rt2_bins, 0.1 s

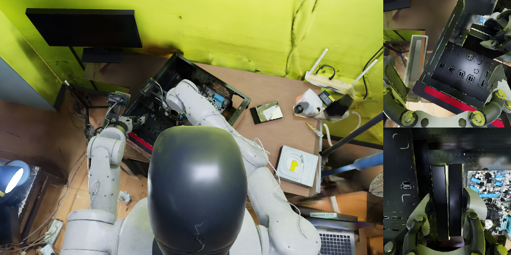R 537 134 168, 26 36 -90, 83 -55 2, 42. L 457 251 268, 80 -11 -59, -15 -99 -2, 121. Camera 6 -10 1352, 34 2 -94, 4 -100 -1

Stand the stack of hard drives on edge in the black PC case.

0 128 128 124 128 128 128 196 128 128 128 128 128 128 0
